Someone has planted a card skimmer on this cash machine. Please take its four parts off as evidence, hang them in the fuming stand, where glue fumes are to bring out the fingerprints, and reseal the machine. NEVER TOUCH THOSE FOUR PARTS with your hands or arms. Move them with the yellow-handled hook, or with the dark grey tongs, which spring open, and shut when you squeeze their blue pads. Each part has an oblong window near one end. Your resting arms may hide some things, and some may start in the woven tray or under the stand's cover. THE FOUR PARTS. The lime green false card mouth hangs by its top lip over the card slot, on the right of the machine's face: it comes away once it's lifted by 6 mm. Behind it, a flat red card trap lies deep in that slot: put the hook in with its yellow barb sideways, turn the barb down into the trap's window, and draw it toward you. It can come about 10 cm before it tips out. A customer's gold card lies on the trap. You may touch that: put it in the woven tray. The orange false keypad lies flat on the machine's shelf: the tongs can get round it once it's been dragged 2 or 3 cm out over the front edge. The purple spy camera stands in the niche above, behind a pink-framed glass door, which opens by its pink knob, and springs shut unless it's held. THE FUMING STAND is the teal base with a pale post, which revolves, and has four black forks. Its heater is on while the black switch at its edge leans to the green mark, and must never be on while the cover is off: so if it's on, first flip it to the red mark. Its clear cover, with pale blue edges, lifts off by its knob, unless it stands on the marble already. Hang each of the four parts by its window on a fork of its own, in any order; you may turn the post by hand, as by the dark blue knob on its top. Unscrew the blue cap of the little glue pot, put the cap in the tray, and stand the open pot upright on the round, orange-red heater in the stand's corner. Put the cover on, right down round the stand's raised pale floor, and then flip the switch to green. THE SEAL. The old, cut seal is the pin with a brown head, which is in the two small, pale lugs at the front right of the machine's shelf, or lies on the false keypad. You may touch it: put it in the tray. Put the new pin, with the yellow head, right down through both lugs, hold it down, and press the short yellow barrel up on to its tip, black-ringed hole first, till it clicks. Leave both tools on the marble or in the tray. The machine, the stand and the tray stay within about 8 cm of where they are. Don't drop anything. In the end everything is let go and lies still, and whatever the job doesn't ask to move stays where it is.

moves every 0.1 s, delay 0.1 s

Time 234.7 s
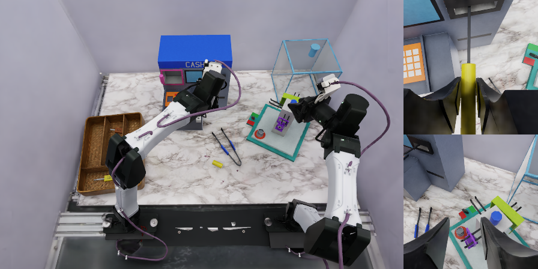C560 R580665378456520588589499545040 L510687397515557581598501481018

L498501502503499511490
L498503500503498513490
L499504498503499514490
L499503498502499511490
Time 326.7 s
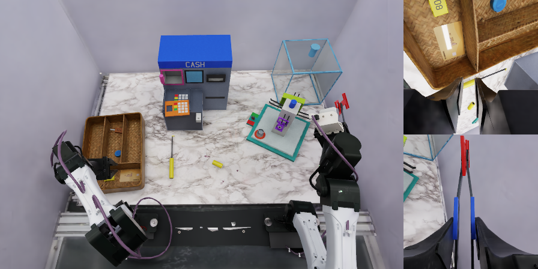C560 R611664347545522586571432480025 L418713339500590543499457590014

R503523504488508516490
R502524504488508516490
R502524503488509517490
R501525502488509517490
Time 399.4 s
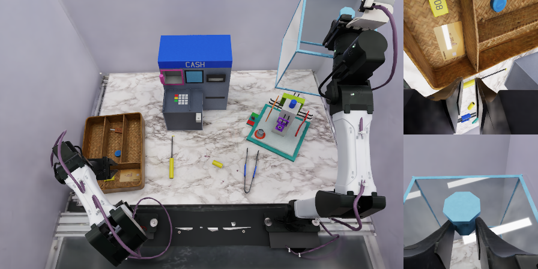C560 R597605399525483595597503475026 L418713339499590543499457590014

R491503487493522503490
R497506490494521503490
R504510497496519503490
R506514505497515502490
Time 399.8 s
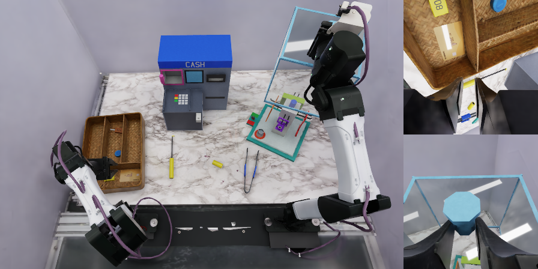C560 R589610392538496592592501462026 L418713339499590543499457590014

R505515510498511502490
R501509513501507501490
R497509516502504501490
R495511518502503501490
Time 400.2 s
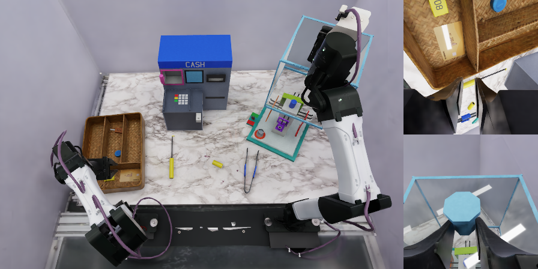C560 R592614389548502588588500452026 L418713339499590543499457590014

R494513519
R495513519501502500490
R495511519
R495509518
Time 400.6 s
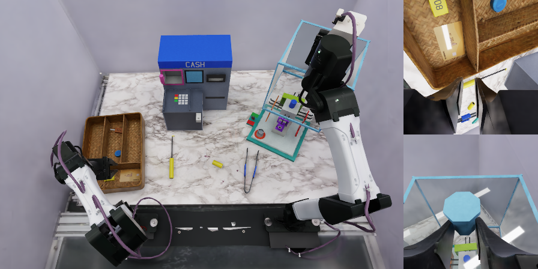C560 R592618389549505587587500451026 L418713339499590543499457590014

R495509518502502500490
R495507518503502500490
R495502518504501500490
R496501518504501499490
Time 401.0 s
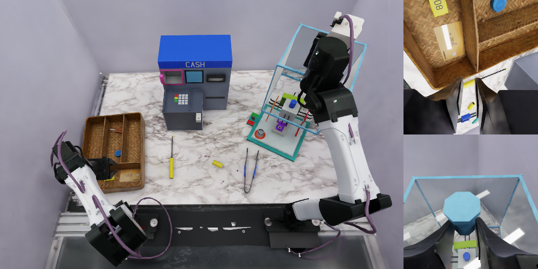C560 R592620389550507587587500450026 L418713339499590543499457590014

R496501518504501499490
R496501518504501499490
R496501518504501499490
R496499517504501499490
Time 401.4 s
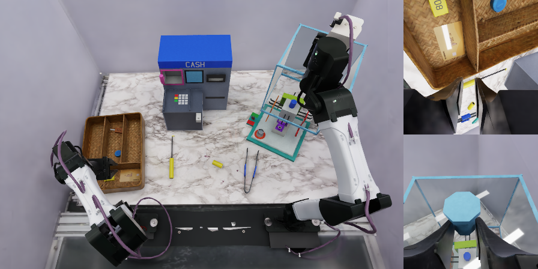C560 R592621389550507586587500450026 L418713339499590543499457590014

R496496516505501499490
R496493514505501499490
R497493511505500500490
R499492506504500500490
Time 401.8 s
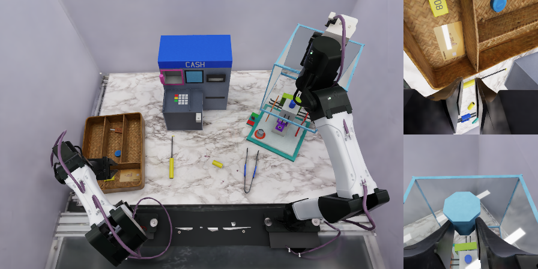C560 R591622393551506586586499449026 L418713339499590543499457590014

R500492501504500501490
R501492499503500501490
R501495498
R501496498
